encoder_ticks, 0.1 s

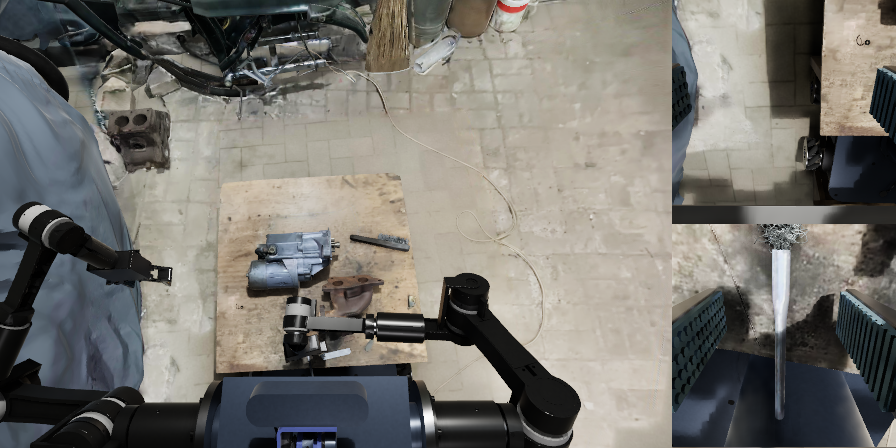R joints -38 108 -68 53 87 73, 169 62 33, -1 1 -100, 25 -97 -1, 57. L joints -23 6 -110 79 -110 150, 322 440 321, 1 0 -100, 4 -100 0, 84. Camera 68 -48 1346, 37 1 -93, -1 -100 -2
1616,3279,1276,2646,3042,2875,57,1782,2113,795,2950,791,3752,84

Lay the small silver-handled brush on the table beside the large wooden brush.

1609,3281,1284,2639,3038,2870,56,1782,2113,795,2950,791,3752,84
